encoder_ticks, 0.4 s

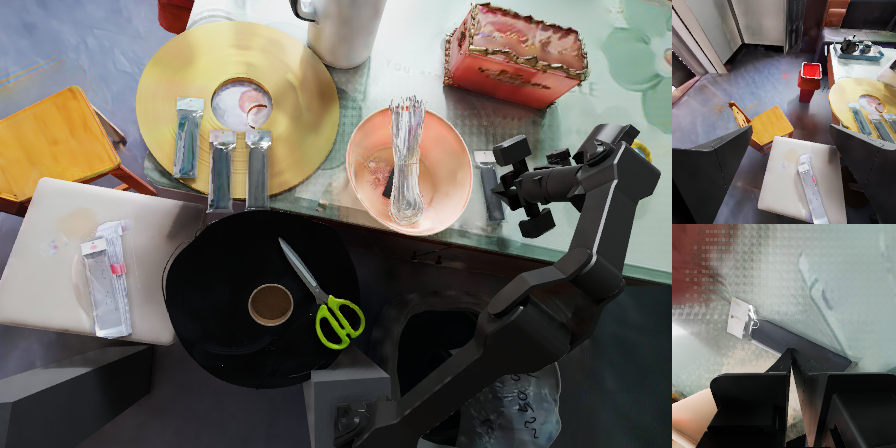R joints -41 147 134 -69 -13 24, 423 -617 26, 25 9 -96, -87 -42 -26, 0. L joints 1 69 74 -44 -1 1, 351 314 287, 78 2 -63, 1 -100 -2, 86. Camera 230 -192 602, 20 -14 -97, -3 -99 14
1582,3720,3574,1258,1896,2327,0,2062,2833,2888,1548,2041,2062,86

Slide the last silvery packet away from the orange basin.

1570,3710,3577,1264,1915,2230,15,2062,2833,2888,1548,2041,2062,86
